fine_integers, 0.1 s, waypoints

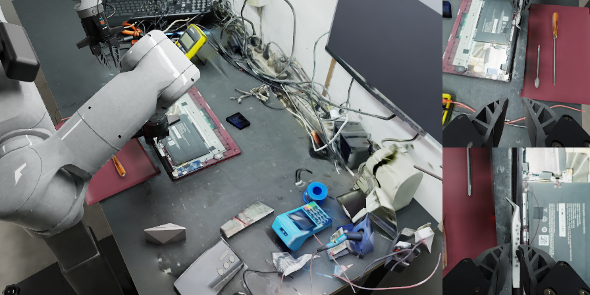R 303 115 54, 3 24 -97, 100 -6 1, 14. L 285 384 160, 5 -40 -92, -99 -11 0, 18. Camera 84 -673 1001, 31 55 -77, 87 -49 0
30296,11506,5358,-21641,-20356,-2803,1361,28477,38415,16045,21161,-18878,4490,1806

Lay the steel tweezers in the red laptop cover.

22953,11685,5053,-21011,-21554,-1848,0,28505,38430,16065,21148,-18921,4515,1864
